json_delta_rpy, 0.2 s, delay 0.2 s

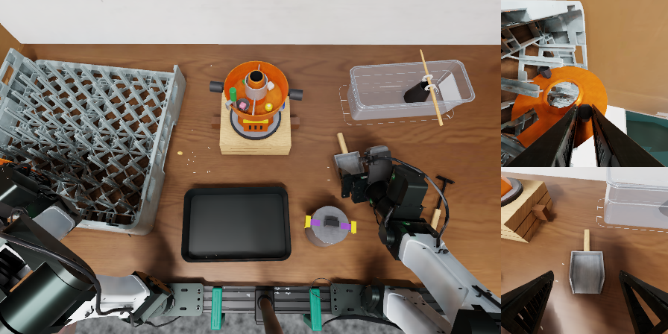R 313 -236 69, 77 16 -62, 20 -98 0, 89. L 278 610 143, 48 83 -27, 13 24 96, 17. Camera 64 35 789, 33 1 -94, 1 -100 0

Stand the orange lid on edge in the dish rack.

{"right": {"grip": 1.00}, "left": {"position": {"x": 0.2, "y": -0.5, "z": 0.9}, "rotation": {"roll": 0.4, "pitch": -0.1, "yaw": 0.0}, "grip": 0.44}}
